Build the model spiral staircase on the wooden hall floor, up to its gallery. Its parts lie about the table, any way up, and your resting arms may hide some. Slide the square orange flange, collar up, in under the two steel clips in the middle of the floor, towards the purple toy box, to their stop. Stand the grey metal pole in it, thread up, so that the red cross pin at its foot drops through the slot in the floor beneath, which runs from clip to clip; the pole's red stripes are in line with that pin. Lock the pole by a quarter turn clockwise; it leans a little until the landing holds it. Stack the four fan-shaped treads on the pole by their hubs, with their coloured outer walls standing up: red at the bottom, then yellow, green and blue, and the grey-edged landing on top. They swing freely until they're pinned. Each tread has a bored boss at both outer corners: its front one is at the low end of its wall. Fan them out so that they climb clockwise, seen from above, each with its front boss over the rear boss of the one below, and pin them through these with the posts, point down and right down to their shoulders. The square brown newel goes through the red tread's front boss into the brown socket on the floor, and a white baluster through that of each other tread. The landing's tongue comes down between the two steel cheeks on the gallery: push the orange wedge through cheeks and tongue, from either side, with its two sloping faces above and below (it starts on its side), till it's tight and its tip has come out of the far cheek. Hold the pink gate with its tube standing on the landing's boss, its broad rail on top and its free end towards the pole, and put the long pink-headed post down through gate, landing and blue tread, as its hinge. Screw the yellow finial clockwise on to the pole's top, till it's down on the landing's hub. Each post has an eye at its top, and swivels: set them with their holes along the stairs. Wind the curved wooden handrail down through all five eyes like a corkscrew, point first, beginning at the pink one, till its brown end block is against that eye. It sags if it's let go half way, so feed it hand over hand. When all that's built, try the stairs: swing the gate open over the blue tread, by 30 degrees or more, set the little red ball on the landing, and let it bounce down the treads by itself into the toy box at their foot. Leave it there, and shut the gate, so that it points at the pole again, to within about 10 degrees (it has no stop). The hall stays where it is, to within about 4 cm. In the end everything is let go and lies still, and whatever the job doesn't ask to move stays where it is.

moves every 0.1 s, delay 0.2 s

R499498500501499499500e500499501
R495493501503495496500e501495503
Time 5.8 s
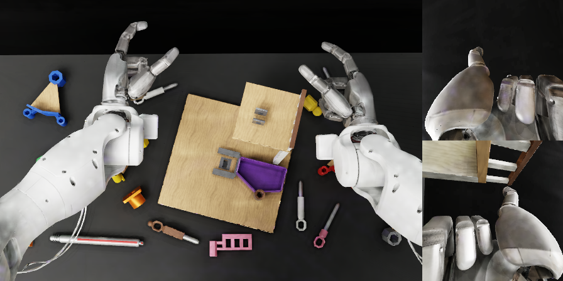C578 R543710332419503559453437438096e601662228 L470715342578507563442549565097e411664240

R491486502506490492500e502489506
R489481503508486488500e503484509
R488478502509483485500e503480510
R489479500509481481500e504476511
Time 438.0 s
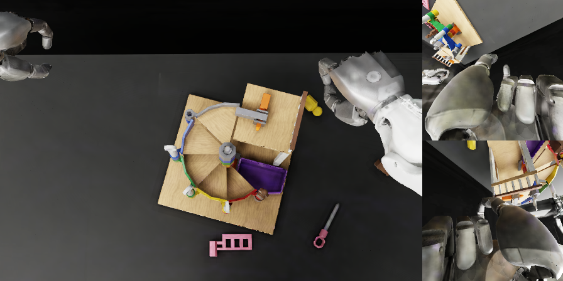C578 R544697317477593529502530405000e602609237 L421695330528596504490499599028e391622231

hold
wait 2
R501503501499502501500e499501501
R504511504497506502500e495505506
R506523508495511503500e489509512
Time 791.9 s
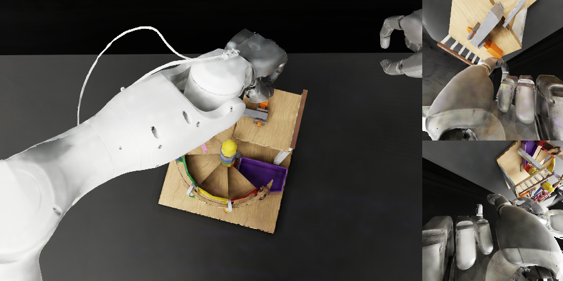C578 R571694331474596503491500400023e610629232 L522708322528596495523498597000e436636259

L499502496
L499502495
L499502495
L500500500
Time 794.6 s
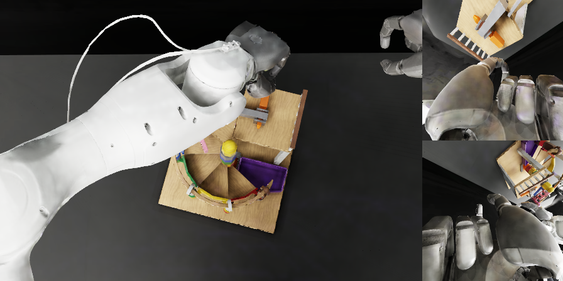C578 R571694331474596503491500400023e610629232 L523700322529596495524498597000e434634258

L497509499e497511498
L499502500
hold
hold
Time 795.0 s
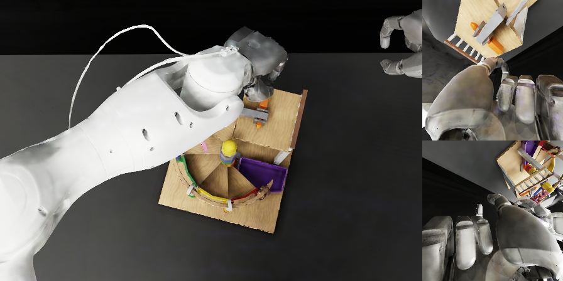C578 R571694331474596503491500400023e610629232 L522704322528596494524499597000e433639258

hold
L499502499
L499503499
L500504499
L500504499500501500500
L499504499
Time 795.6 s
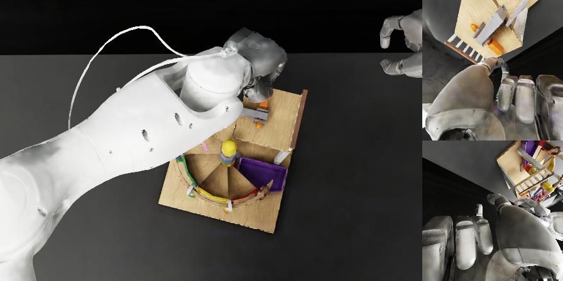C578 R571694331474596503491500400023e610629232 L522705321528596494525499597000e433640258

L499503499
L500503499
L500504499
L500504499
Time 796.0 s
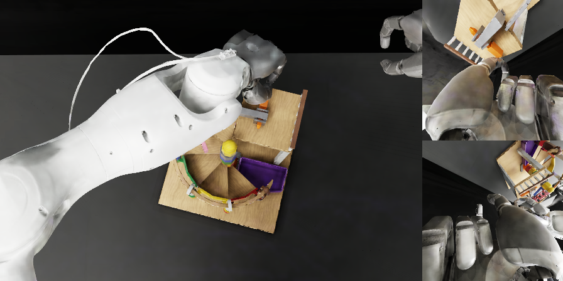C578 R571694331474596503491500400023e610629232 L521707321528596494525499597000e433640258

L500503499
L499503499
L499503498
L499503496
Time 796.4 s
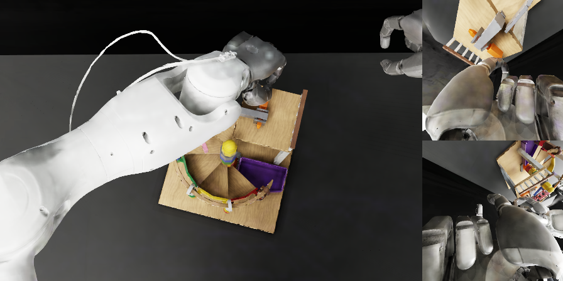C578 R571694331474596503491500400023e610629232 L522707321529596494525498597000e433641258

L499503495
L500500500500500500500
L500500500
hold
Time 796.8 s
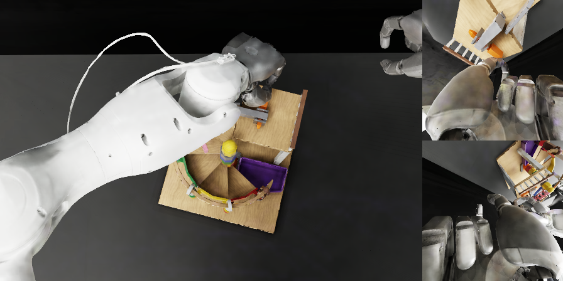C578 R571694331474596503491500400023e610629232 L521707321529596495525498597000e433641257

hold
L500499501
L501497503
L501490504
L501483503
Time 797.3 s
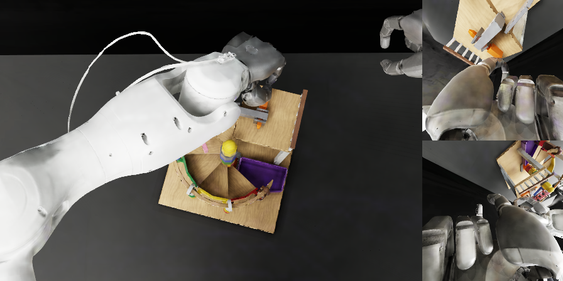C578 R571694331474596503491500400023e610629232 L521707321529596495525498597000e433640258

L501484502
L500488502
L500494501
hold
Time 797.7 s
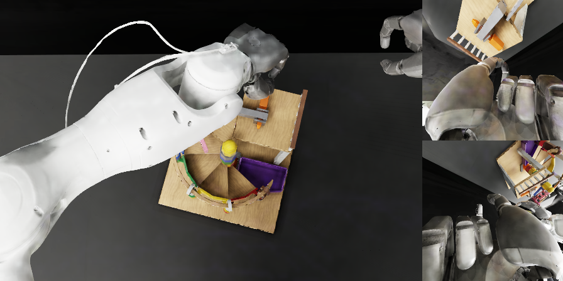C578 R571694331474596503491500400023e610629232 L522701322529596494525498597000e433638258

hold
hold
L500504499e500502500
L499513498e501506500
L499515498e502506500
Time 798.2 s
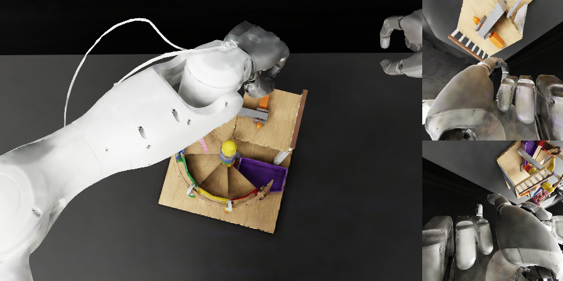C578 R571694331474596503491500400023e610629232 L522702322529596494525498597000e433638258

L500507498e501503500
hold
hold
hold
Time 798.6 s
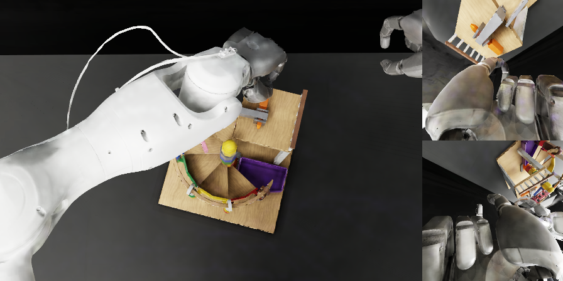C578 R571694331474596503491500400023e610629232 L522704321529596494525498597000e433639258

hold
L499502500499500501500
L499503500
L500503499
L500504498
L500504499
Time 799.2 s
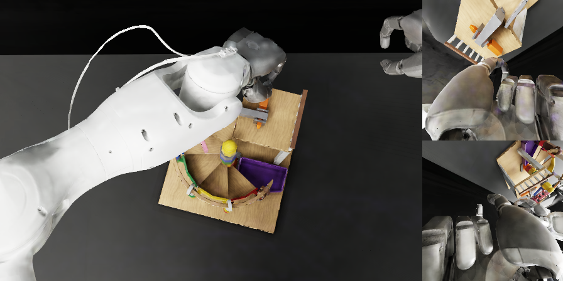C578 R571694331474596503491500400023e610629232 L521705321528596494525499597000e433640258

L500504499
L500503499
L500503499
L500504499
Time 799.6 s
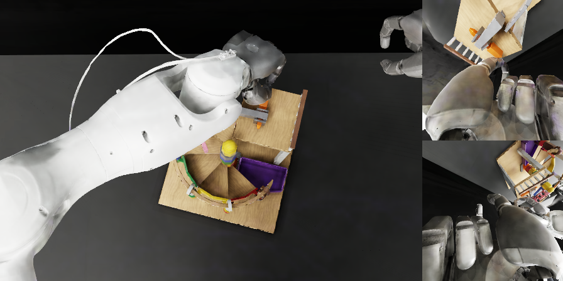C578 R571694331474596503491500400023e610629232 L521707321528596494525499597000e433640258

L500504499
L500503499
L499503497
L500500500
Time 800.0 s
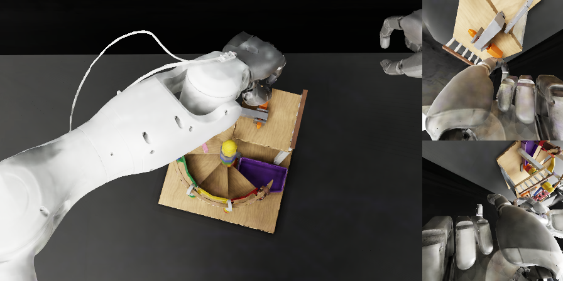C578 R571694331474596503491500400024e610629232 L521707321529596494524499597000e433641258

hold
hold
hold
hold
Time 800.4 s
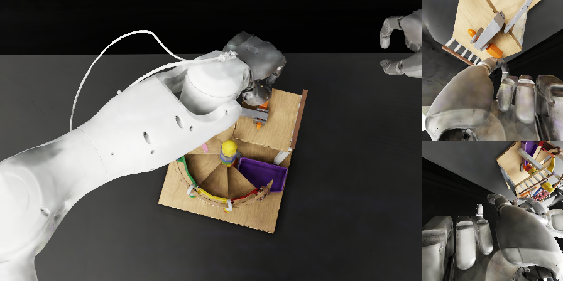C578 R571694331474596503491500400024e610629232 L521707321528596494525499597000e433641258

L500499501
L501497503
L501489504
L501482504
L501483503
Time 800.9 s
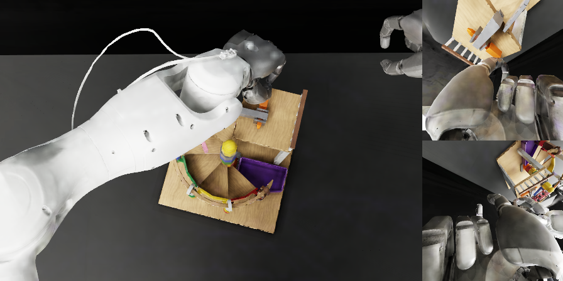C578 R571694331474596503491500400024e610629232 L522705322528596493525500597000e434639258

L500487502
L500493501
hold
hold
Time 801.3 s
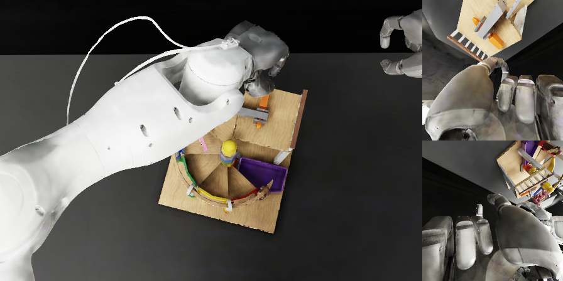C578 R571694331474596503491500400024e610629232 L522700323528596494525499597000e433637258

hold
L500491500
L500483500
L500471501
L500461501
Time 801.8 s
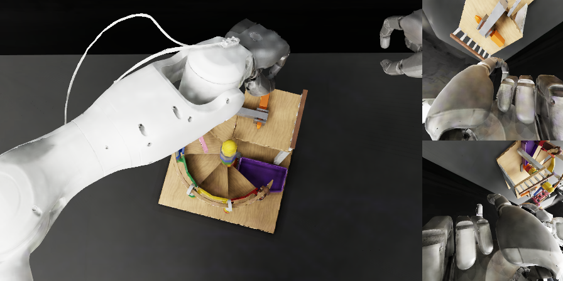C578 R571694331474596503491500400024e610629232 L522697322528596493525499597000e433635258

L500467501
L500478501
L499489500
L500497500
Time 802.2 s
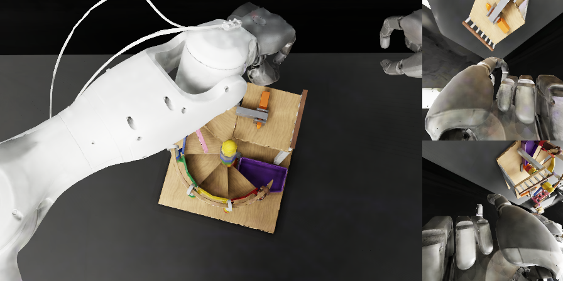C578 R571694331474596503491500400024e610629232 L522684323528596493525499597000e431630258

hold
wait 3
L496494497
L493487494
L492483493
